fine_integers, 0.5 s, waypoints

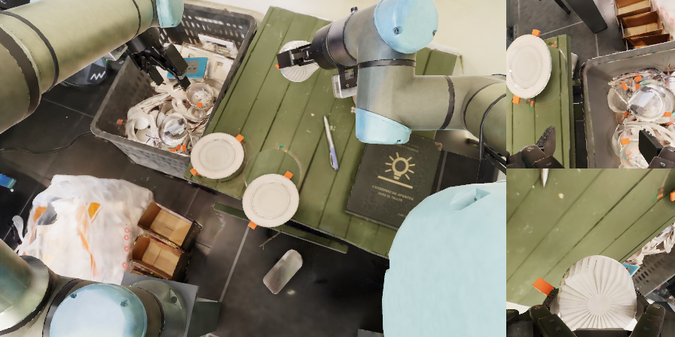R 555 49 151, 38 49 -78, -53 81 25, 77. L 499 329 87, -26 -32 -91, 27 88 -39, 87. Camera 77 3 765, 34 15 -93, 18 -98 -9
55494,4890,15147,-6273,24787,5437,7750,49907,32904,8749,-4674,-28459,5442,8744

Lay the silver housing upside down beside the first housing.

59049,-602,8058,-7630,29696,881,3795,48657,38206,-1900,-5497,-30908,83,8760
